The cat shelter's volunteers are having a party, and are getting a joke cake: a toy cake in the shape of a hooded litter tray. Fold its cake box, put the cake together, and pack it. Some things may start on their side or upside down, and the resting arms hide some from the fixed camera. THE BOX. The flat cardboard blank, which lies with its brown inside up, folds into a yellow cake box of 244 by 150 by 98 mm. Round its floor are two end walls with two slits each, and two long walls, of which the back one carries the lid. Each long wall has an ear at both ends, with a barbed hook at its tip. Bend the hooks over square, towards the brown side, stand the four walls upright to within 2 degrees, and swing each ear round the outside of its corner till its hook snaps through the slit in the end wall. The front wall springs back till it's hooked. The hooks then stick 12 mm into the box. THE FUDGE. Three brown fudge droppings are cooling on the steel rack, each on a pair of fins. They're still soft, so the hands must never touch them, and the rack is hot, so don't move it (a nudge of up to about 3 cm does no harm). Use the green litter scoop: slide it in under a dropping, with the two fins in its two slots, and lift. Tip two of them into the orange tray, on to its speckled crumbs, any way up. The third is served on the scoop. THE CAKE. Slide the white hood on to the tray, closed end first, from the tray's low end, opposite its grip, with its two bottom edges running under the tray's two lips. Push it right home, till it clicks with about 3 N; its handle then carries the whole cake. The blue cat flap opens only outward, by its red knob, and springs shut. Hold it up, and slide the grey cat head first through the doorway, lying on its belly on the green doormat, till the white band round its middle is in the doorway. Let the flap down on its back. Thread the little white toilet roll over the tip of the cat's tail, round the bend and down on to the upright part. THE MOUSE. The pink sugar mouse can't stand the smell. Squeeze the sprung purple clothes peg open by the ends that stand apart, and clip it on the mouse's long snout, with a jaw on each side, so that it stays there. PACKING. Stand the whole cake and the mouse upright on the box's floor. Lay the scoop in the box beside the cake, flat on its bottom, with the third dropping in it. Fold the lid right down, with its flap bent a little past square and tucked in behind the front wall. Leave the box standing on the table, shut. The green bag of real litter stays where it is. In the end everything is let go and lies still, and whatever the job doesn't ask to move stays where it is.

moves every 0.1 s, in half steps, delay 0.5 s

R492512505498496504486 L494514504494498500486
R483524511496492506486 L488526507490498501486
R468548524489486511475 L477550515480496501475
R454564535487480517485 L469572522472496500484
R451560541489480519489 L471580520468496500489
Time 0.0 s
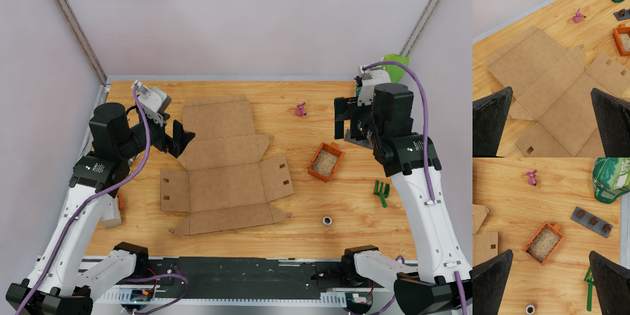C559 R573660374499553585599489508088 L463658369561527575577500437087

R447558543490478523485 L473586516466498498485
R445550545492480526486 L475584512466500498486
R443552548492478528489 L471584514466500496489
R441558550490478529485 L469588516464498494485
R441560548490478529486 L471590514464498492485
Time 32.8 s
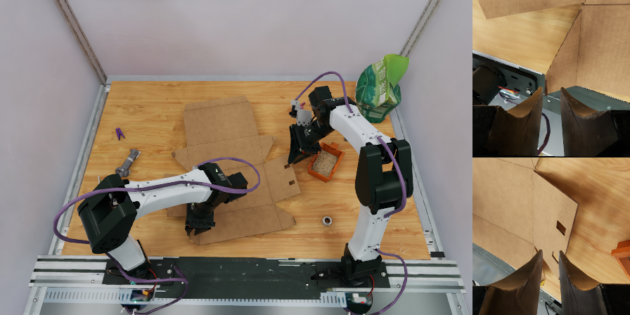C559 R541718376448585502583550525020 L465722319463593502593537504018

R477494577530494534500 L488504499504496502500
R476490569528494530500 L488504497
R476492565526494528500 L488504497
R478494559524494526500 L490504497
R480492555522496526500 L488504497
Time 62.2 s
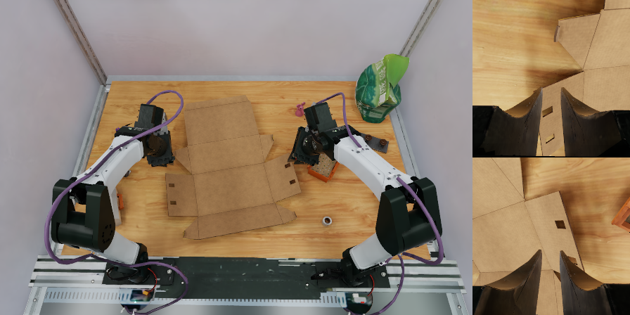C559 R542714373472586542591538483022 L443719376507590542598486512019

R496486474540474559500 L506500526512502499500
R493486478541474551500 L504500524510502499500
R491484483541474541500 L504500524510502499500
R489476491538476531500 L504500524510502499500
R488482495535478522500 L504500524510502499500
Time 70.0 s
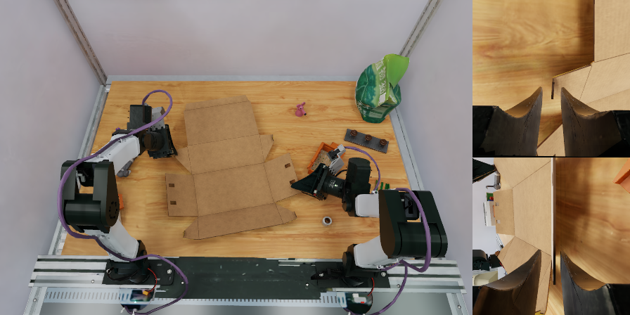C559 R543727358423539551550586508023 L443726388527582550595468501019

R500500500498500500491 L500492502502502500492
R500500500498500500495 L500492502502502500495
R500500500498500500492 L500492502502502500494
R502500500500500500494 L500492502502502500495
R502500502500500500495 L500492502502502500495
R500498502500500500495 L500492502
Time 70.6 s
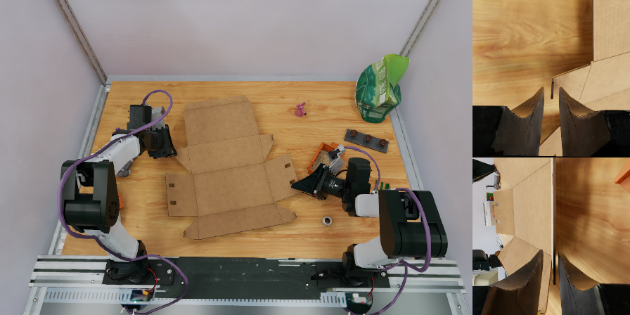C559 R543727358423539551550586508018 L443726388528582550595468501013

R500498504 L500492502
R500498504 L500494502
R500498504 L500494502502500500505
R502498504 L500494502
R500498504502500500505 L502492502500498504500
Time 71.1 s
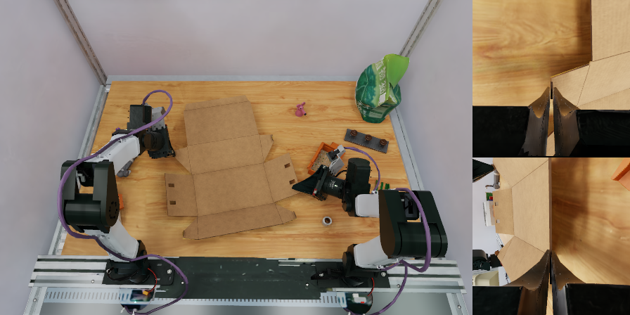C559 R543727358423540550550587507003 L443726388528582550595468500002

R500498504 L502492502500496506500
R500498504 L502490500499492516500
R502498504 L498486500496484526500
R502498504 L502484500496480534500
R502498504 L500482498496476538500
R502498504 L500482496495474540500
R502498504 L500482496495474540500
R502498504 L500486498493474542500
R502498504 L498490500493472542500
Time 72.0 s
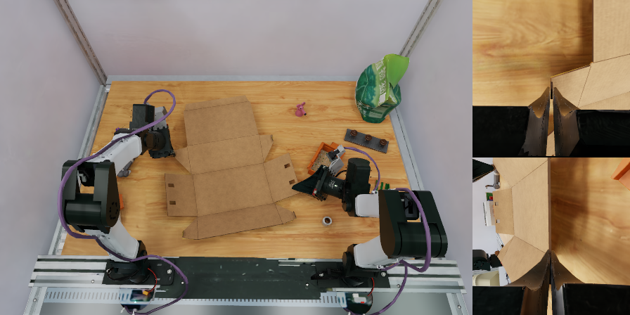C559 R543727358423540550550587507002 L444726388522584550596473503002

R500498502 L496498500493472542500
R500496502 L494500498493470542500
R500496502 L494500496493470542500
R500496502 L494500496493470542500
L494500494495470540500
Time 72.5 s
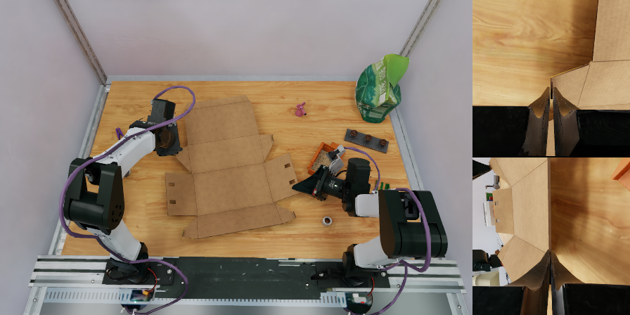C559 R543727358424540550550587506002 L445723388495588547599498515002

L493500491495470540500
L493500490498474534500
L493500490498478528500
L493500490501484520500
L495498490501488514500
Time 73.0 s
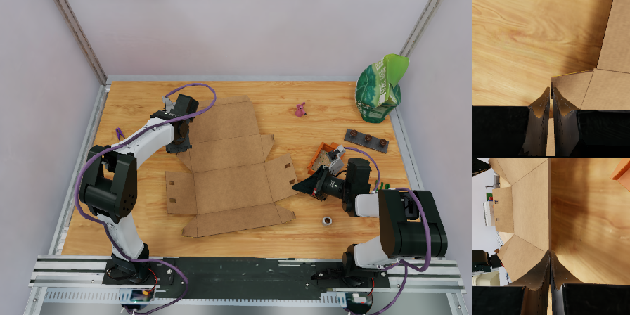C559 R543727358424540550550587506002 L446723389469586541594521526002

L495500490501490510500
L495500492501490508500
L495500492501492508514
L494500494501492508512
L494500494499492508510
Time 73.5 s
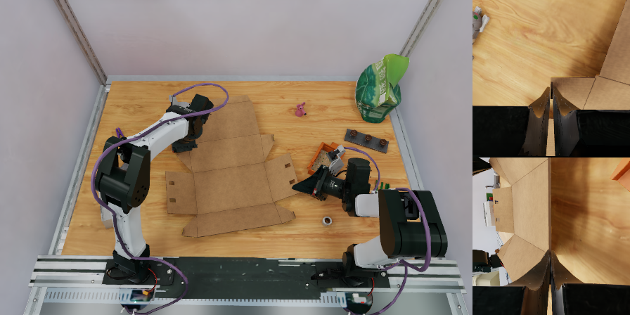C559 R543727358423540550550587506002 L446723389456582537589533533002

L494500494499494508500
L494500494499494510500
L494498494501494508500
L494498494501494508500
L494498496501494508500
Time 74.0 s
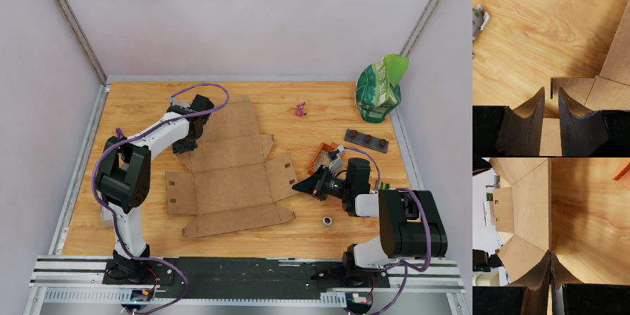C559 R543727358423540550550587507002 L446723388455582536588533534014

L494498496501494508500
L494498496501494508500
L494498496501494508500
L494498496501496508500
L494498496501496508500
L494498496501496510500
L494498496501496510500
L494498496499496510500
L492498497501496510500
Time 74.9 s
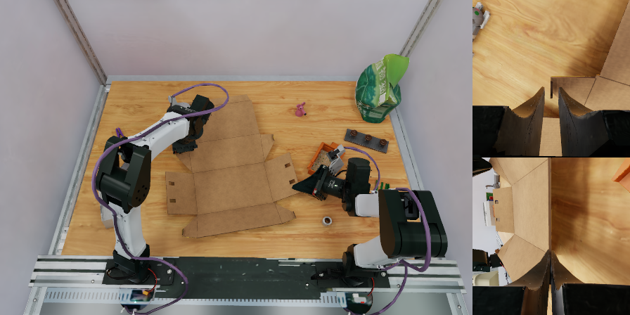C559 R543727358423540550550586507002 L446723388455582536588533535014

L490496499501496508500
L490496499501496508500
L490496499501496508500
L494490496501496508500
L498484494501496508500
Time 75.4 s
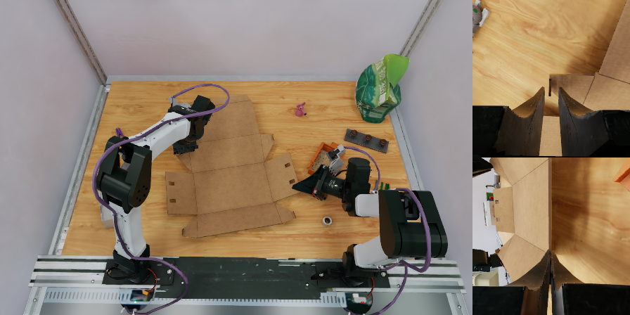C559 R543727358423540551550586507002 L447723388455582535588533535014

L505474488501496508500
L511464487503496508500
L513458481503496508500
L513452479503496508500
L501454478498496506500
L491456479494496504500
L482456475484496495500
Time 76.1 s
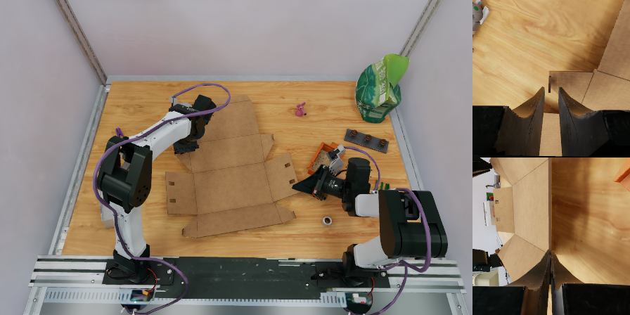C559 R543727358423540551550586507002 L448722387455582535588533535014

L478456467475498486500
L479458459467500476500
L475460452462502471500
L478466444460506465500
L484468441460508461500
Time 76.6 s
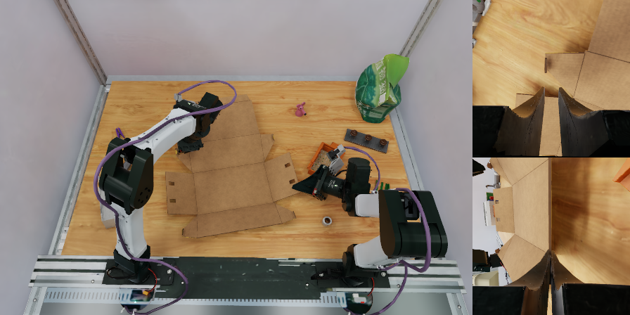C559 R543727358423540550550586507002 L452716385455583533588534533014

L488472439463510457505
L490470441467510454505
L494470443475510450505
L496470446479510447500
L498476442484508445500
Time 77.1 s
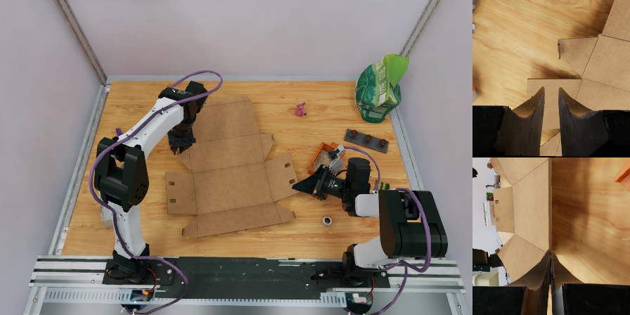C559 R543727358423540550550586507002 L448713380471594515593524528014

L496484438484510443500
L498492438486508443500
L502494442492508441500
L503494448500506440500
L505492450506506438500
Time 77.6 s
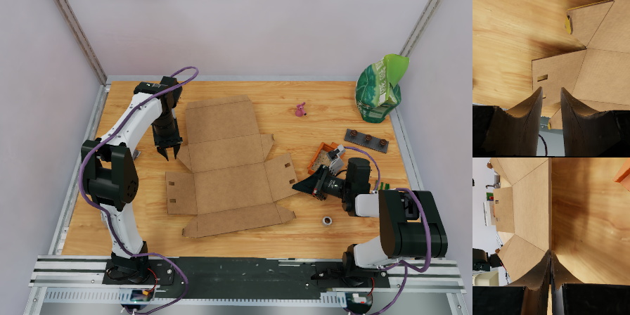C559 R543727358423540550550586507002 L445711375496600502597504524019

L507494460514504439500
L508494464518502439500
L510498467522500441500
L510500469526500442500
L508500470532496442500
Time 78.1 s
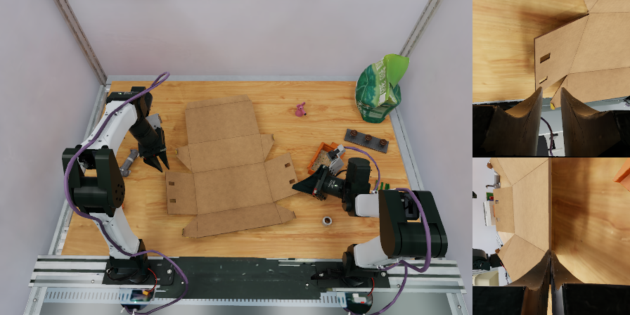C559 R543727358423540550550586507002 L442712365527596493594476525019

L508502472536494444500
L508504474540492446500
L507506478543492449500
L507510482545490453500
L509512487543490459500
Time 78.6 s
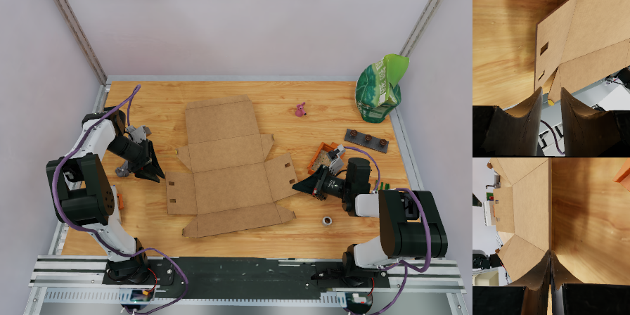C559 R543727358423540550550586508002 L439715358558581502578444526019

L509510493538492466500
L512506499534494474500
L512504503527496480500
L514506499519496483500
L514506499515496483500
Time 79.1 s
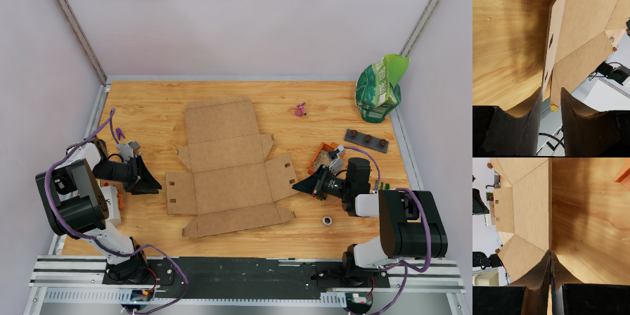C559 R543727358423540550550586508002 L437721351576562520559422521019

L512506497511496485500
L514506497507496484500
L516508497505498486500
L516504497503498486500
L514500495501498486500
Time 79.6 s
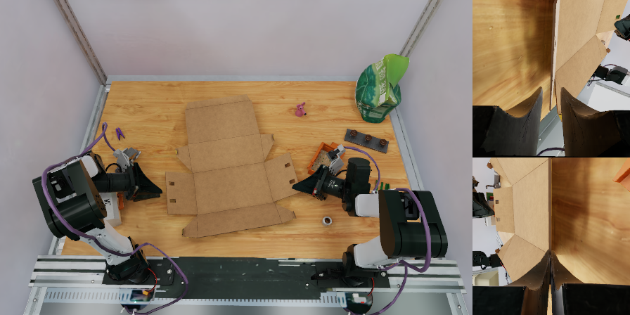C559 R543727358423540550550586508002 L437723351579554529553416511019

L514496495501498486500
L514494493499498488500
L515492491499498488500
L515492491499498488500
L515492491499498488500
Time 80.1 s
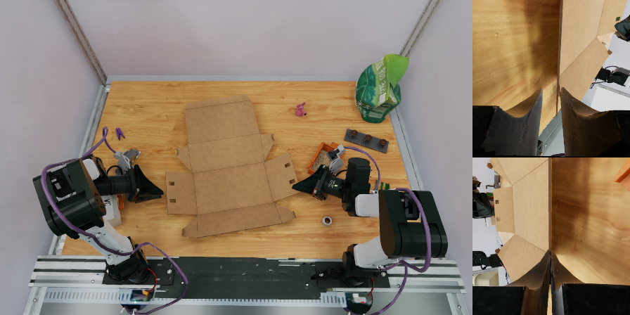C559 R543727358423540550550586508002 L437726351580551532552415508019

L517492491499498488500
L515492491499498488500
L515492489499498488500
L515492491497498486500
L515492491497498486500
L515492491497498486500
L515490491499498488500
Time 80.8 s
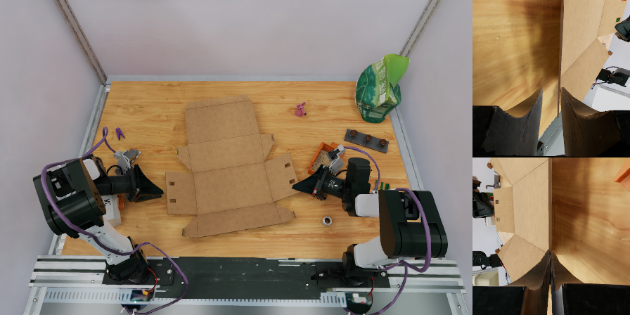C559 R543727358423540550550586508002 L437726352580551533552415507019

L517490491499498488500
L517490491499498488500
L515490491499498488500
L515490491499498488500
L515490491499498488500
L515490491499498488500
L515490491499498488500
L515490491499498488500
L515490491499498488500
L515490491499498488500
L513490491499498488500
L510492495499498492500
L506494496498500494500
L504496496
L502496496
L502496496
L502496496
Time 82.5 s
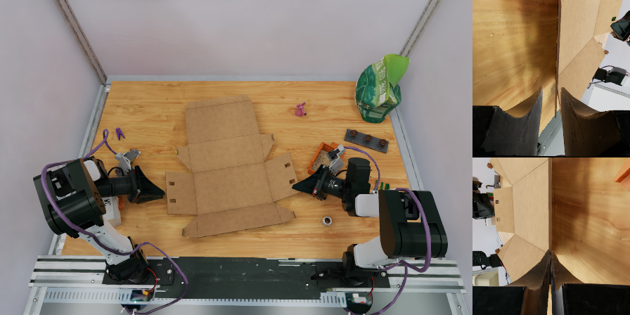C559 R543727358423540550550587508002 L439726351581548533549413508019

L506498498
L510500503
L518504505
L521508509498498496500
L521508509
L519508511
L515506513
L517508511
L515506511
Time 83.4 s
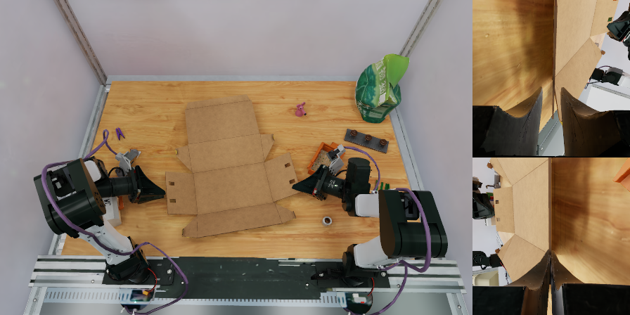C559 R543727358423540550550587508002 L440726351582547533547412508019

L513504511
L511502513
L509500511
L505496510
L503494510504500500480
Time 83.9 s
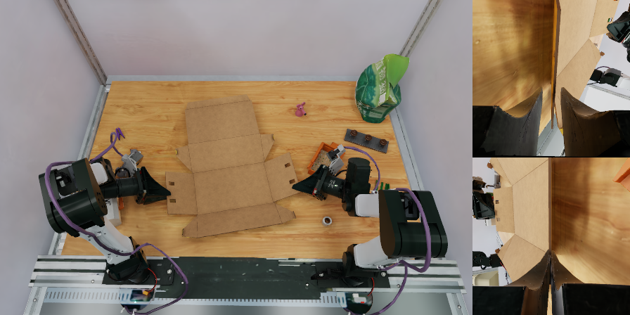C559 R543727358423540550550587508002 L444728351583546532545411510019

L501494508504500500480
L501494508504500500488
L502496506
L502496506
L502496506
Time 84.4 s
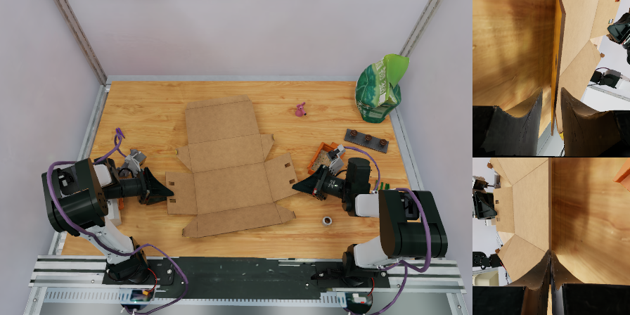C559 R543727358423540550550587508002 L445729352583546532545411511012

L502496506
L502496506
L502496506
L500496506
L500498504
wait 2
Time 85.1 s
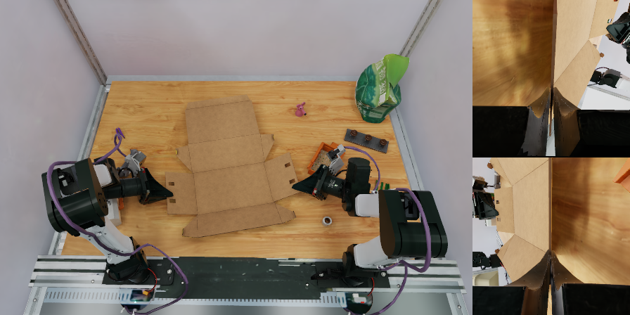C559 R543727358423540551550586508002 L445729352583545532545411510002

R496496500500500496490 L500496502498498506498
R494494500501500492498 L502492504497500510498
R490486503503502478498 L508486505497500522498
R484482505504502466498 L512482505492500532498
R480482507505502456498 L516480507489498539498
R482488505503504452498 L520478505487498541498
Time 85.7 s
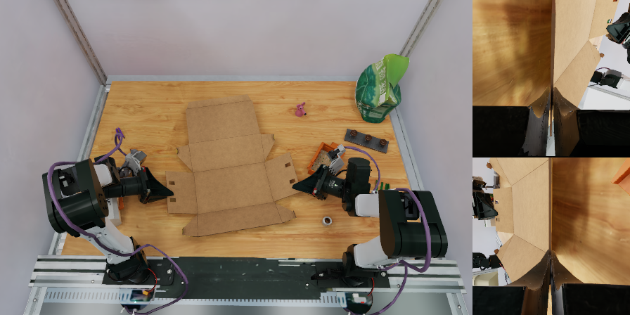C559 R544727358424540551550586507002 L446728353583545533545411509002

R482498501499504448498 L524480504483498541498
R482500499499504448498 L526482502481496543498
R480500499499504448498 L528482502479496543498
R480494501501502450498 L528482500481496543498
R478492503503502450498 L528482504483496545498
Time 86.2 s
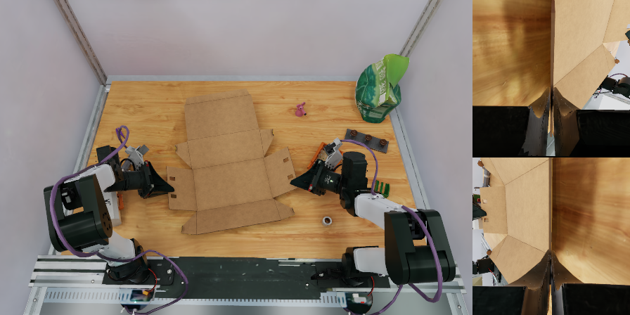C559 R541721360432548555564575514002 L447724355572560534562422507002

R476490504507502450498 L526484506485496545498
R474492506507502450498 L526484508485496545498
R473494508509502448498 L525484510487496545498
R473498510509502448498 L527488512487496545498
R475500508509502448498 L529494512485496545498
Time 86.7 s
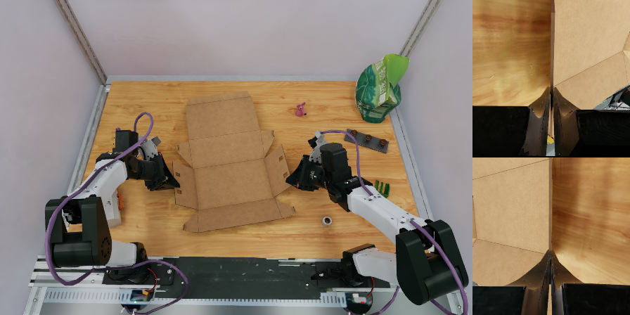C559 R537720361449565556584553514002 L452721357554579530579441513002

R477502509509502452498 L527498512487496545498
R479504509509502456498 L525498512487496541498
R486506507508502464498 L520500507488496533498
R490508505508502472498 L516500505490496527498
R494508504505502480498 L514500505490496525498
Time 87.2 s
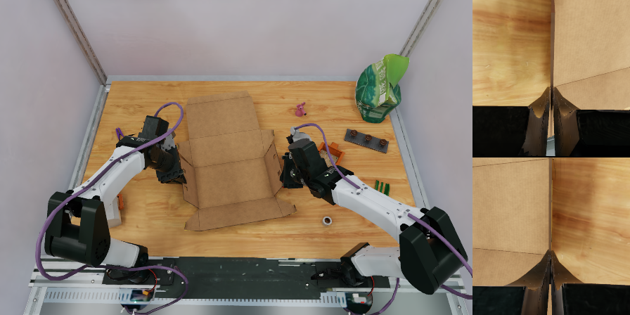C559 R531718361473576559596521517002 L458717359526594524594470517002

R496508504505502482498 L514502507490496525498
R496508504503500486498 L512502507492496524498
R496508502503500488498 L510504507493496522498
R498508502503500492498 L508502507493496520498
R498508502503500492498 L504502506495496516498
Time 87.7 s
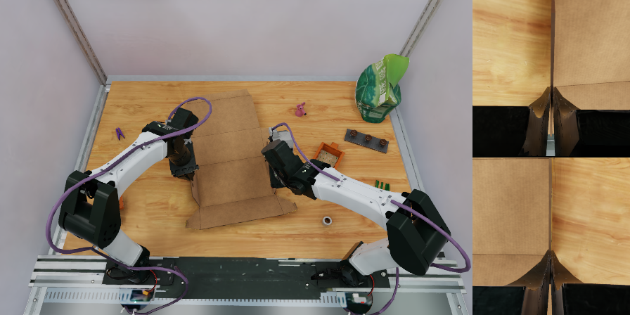C559 R528717362487577562598502518002 L462717360506598520598490519002

R498508502501500492498 L502504506495496510498
R498508502500500494498 L498504504498498506498
R498508502500502494498 L498504506498498506498
R498508502500502494498 L498504506498498506498
R498508502500502494498 L498504506498498506498
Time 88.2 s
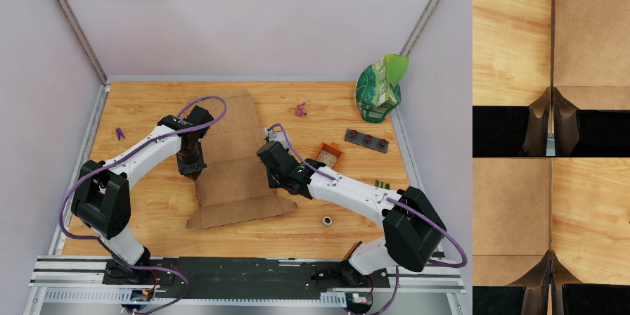C559 R527717362490577563598498518002 L465717361495598517598502519002

R498508502500502494498 L498504506498498506498
R500508502502502494498 L498504506498498506498
R500508502 L498504506498498506498
R500508500 L498504506
R500508500 L498502506
R500508500 L498502506
R502508500 L496502504
R502508500 L498500504
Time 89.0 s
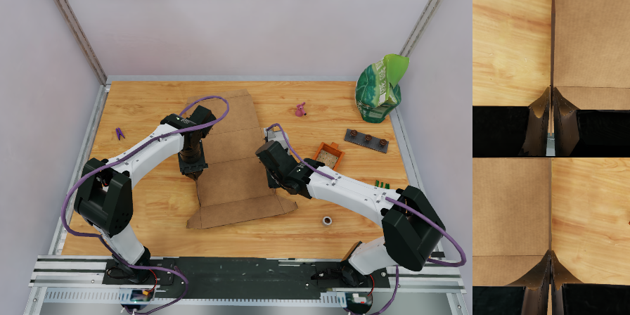C559 R527717362490577563598497519002 L465717361494598516598503520002

R502508500 L498500504
R502508500 L498500504
R502508500 L496500506
R502508500 L498500506
R502508500 L498500504
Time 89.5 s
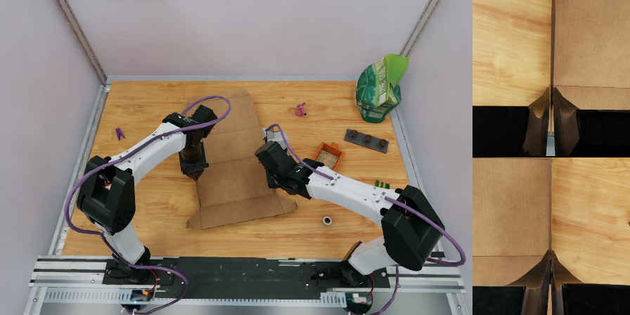C559 R527717362491577563598496519002 L465717361493599515598504520002

R502508500 L498500504
R502508500 L498500504
R504508500 L498500504
R504508500 L498500504
R504508500 L498500504
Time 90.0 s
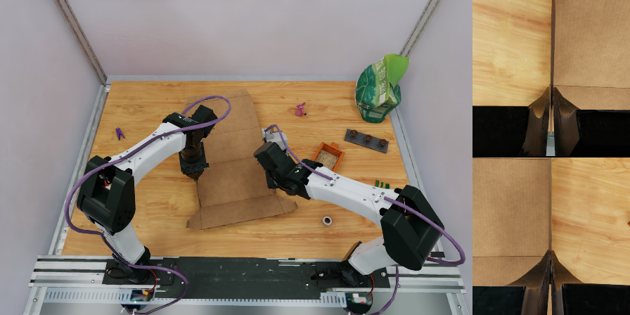C559 R527717362491576564598495519002 L465717361493599515598504520002

R502504500 L498500504
R502498500 L498500504
R502498500498502500522 L498500504
R502498500498502500522 L498500504
R502498498498500500520
R502490500 L496500502
R504486500 L496500502
R504486500 L496500502
R502486500 L496500502
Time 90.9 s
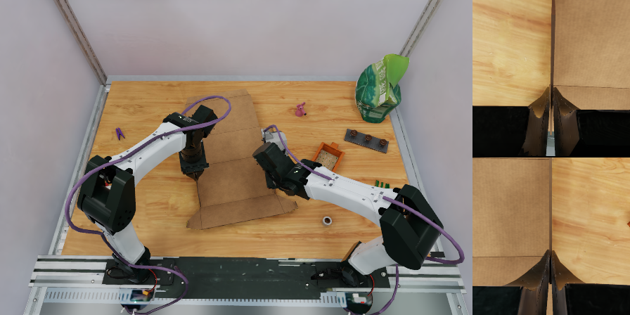C559 R526718362493577563598494519021 L466717361493599515598504521002

R502486500 L496500502
R504486500 L496500502
R504478500 L496500502
R504470500500500504500 L496500502
R504450500 L496500502
R504434500 L496500502
R504426500502498506500 L496500502
R506424498502500506500
R508440497502500506500
R508454497
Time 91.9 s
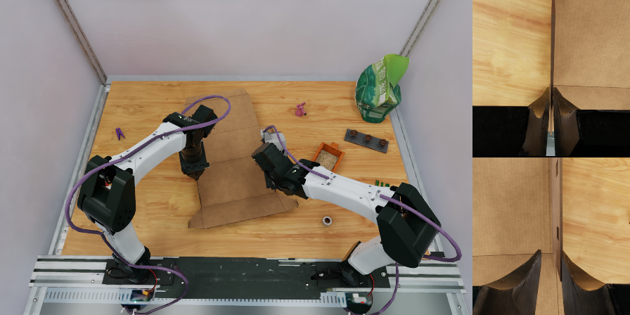C559 R526718362493578563598494519023 L466717361493599515598504522002

R510472495
R512480493
R512480495
R510478497
R510478497
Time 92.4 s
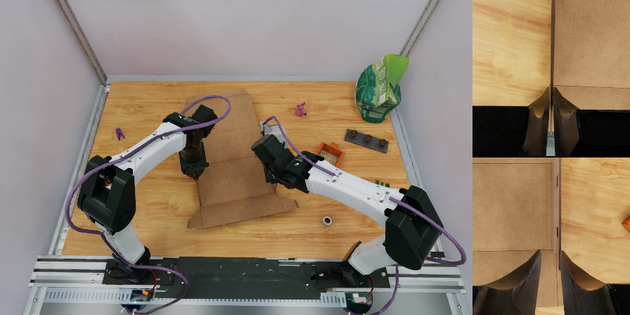C559 R525710363491577563598495519023 L466717361493599515598504521002

R510478497
R510478497
R510478497
R510478497
R510478497
R510478497
R508480497
R506482498
R506484498
R506484498
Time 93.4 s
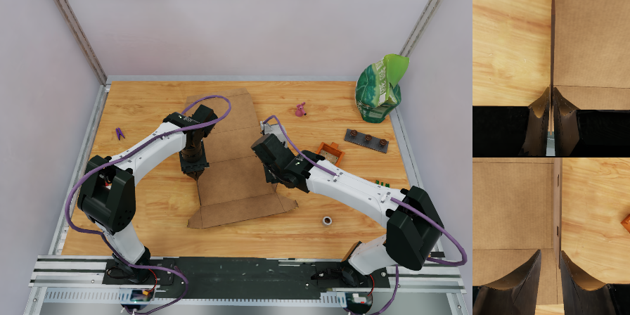C559 R525710362492578563598495519023 L466717361493599516598504520002

R506484498
R506484498
R506484500
R504488502
R504496502
R504502502
R506504502
R506502502
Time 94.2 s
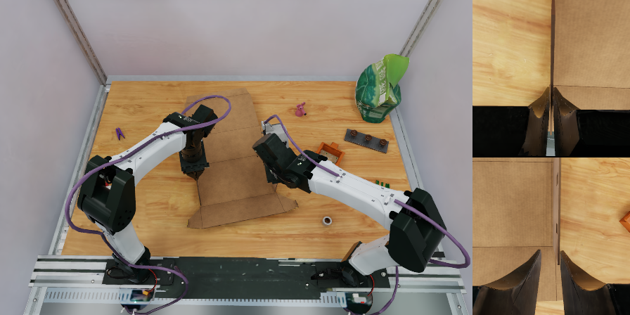C559 R526708362491577563598496520023 L466717361493599516598504520002

R504502502
R506502502
R504502502
R504502502
R504502502
R504502502
R504492500502496496500
R502482496504492494500
R501466486509482487500
R497450478513470481500
R496450472518462473500
R498456468520458467500
R502472468522458463500
R506484470523458459500
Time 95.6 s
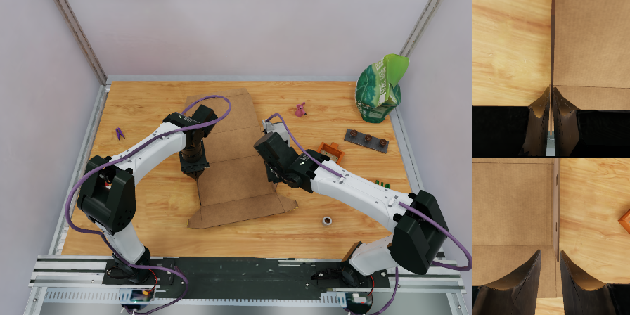C559 R526706361490577563598496520023 L466717361493599516598504520002

R506492470525458460500
R508502470525458458500
R510516469525460458500
R508518472527460460500
R504520474529460462505
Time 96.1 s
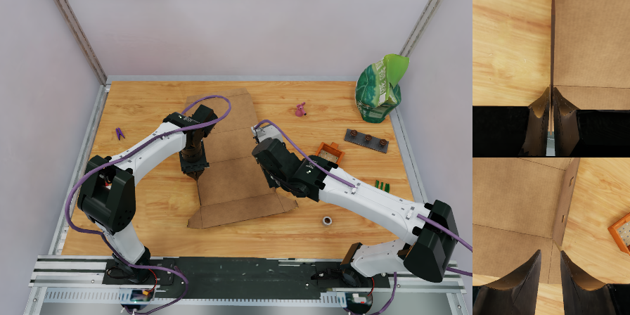C559 R523697355482572567590485540023 L466717361493599516598504520002

R500518476530460464505
R495518478532460466505
R493520478534462466500
R493524478534462466500
R493526478536464468500
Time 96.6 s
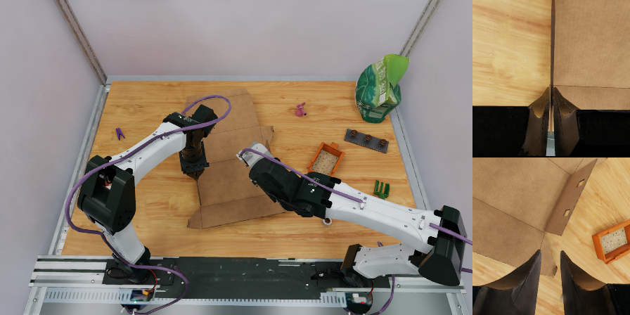C559 R523696347477568570572464559024 L466717361493599516598504520002

R493530478536464468500
R493532478538464470500
R491536477538464470500
R490540475540466473500
R490548475540466475500
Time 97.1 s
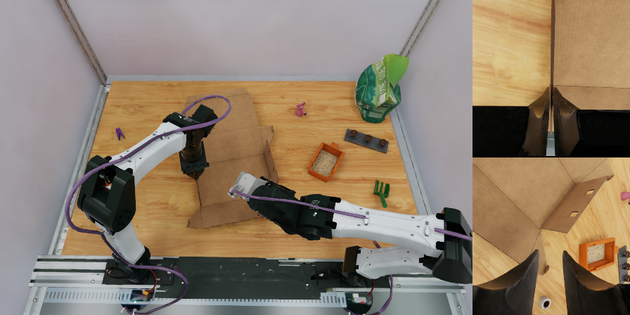C559 R521699340469562572547444568029 L466717361493599515598504520002

R490552475540468477500
R493538488531478482500
R491534491529484486500
R490532495525488490500
R497540492523488489500
